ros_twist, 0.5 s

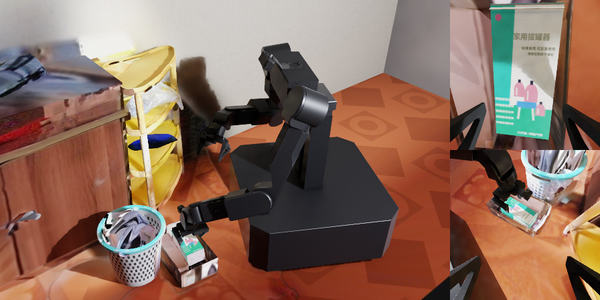R 417 -94 355, 44 60 -67, 81 -59 1, 99. L 530 143 115, 6 -18 -98, -94 -34 0, 89. Base. Camera 610 1584 1538, -13 -82 -56, -99 15 0

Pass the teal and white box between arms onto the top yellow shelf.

right_twist: {linear: {x: 0.000, y: 0.000, z: 0.000}, angular: {x: 0.00, y: 0.00, z: 0.00}}
right_gripper: {position: 0.099}
left_twist: {linear: {x: -0.001, y: 0.002, z: -0.012}, angular: {x: 0.01, y: 0.01, z: 0.00}}
left_gripper: {position: 0.090}
cmd_vel: {linear: {x: 0.000, y: 0.000}, angular: {z: 0.000}}
